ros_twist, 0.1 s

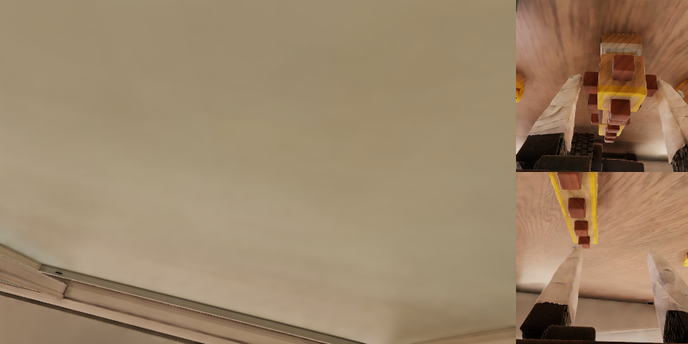R 75 -313 102, -40 -31 -86, 61 -79 0, 49. L 124 -47 46, -36 -3 -93, 4 -100 1, 53. Camera 521 97 952, -45 -9 -89, -19 98 0

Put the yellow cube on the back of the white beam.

right_twist: {linear: {x: 0.000, y: 0.000, z: 0.000}, angular: {x: 0.00, y: 0.00, z: 0.00}}
right_gripper: {position: 0.050}
left_twist: {linear: {x: 0.000, y: 0.010, z: -0.028}, angular: {x: 0.00, y: 0.00, z: 0.00}}
left_gripper: {position: 0.013}
